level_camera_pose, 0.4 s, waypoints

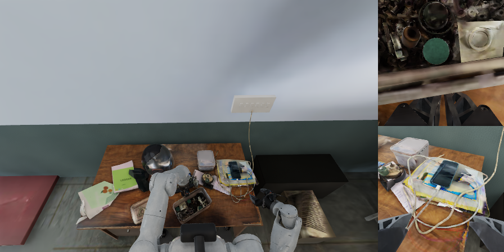R 435 1121 433, -32 60 74, 92 0 39, 79. L -29 1289 480, 8 98 -21, -93 0 -36, 2. Camera 1301, 0 74 68, 100 0 0
R609780358468560574592500539079 L493822370508598479407500464002

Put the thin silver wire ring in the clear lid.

L490813369508598480407500464000
